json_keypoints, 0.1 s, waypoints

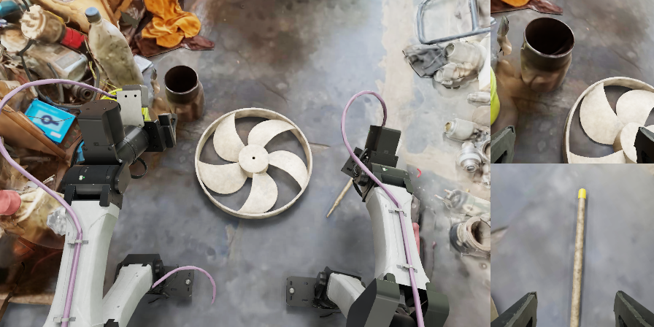R 305 -297 141, 46 -25 -85, -49 -87 -1, 47. L 320 206 287, 81 -18 -56, -4 -97 25, 75. Camera -20 -4 898, 38 2 -92, 7 -100 1
{"right": {"points": [250.0, -267.2, 243.4, 321.9, -267.8, 141.6, 289.0, -326.3, 140.8]}, "left": {"points": [222.5, 228.1, 353.7, 317.7, 160.4, 298.8, 321.9, 252.3, 275.0]}}

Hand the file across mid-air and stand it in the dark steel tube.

{"right": {"points": [252.9, -266.1, 231.7, 324.4, -272.3, 129.9, 288.9, -328.6, 130.1]}, "left": {"points": [223.0, 222.7, 355.5, 320.9, 152.7, 309.1, 327.7, 243.5, 283.0]}}
